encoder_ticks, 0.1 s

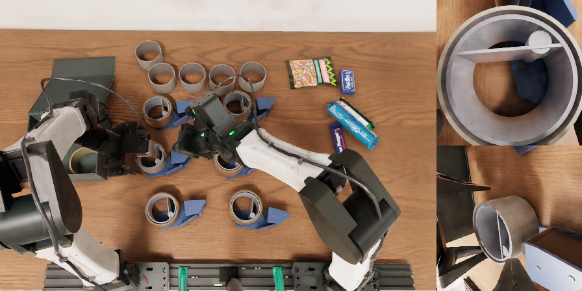R joints 42 115 73 -7 -31 56, 315 139 87, 8 74 -67, -4 -67 -74, 0. L joints 13 110 67 -54 27 106, 308 247 41, -2 -47 -88, -100 0 2, 95. Camera 77 38 777, 33 -1 -94, -1 -100 1
2528,3362,2876,1967,1700,2690,0,2193,3300,2806,1431,2356,3251,95

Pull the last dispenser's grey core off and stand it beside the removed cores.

2536,3389,2857,1957,1713,2691,0,2136,3278,2778,1460,2362,3187,96
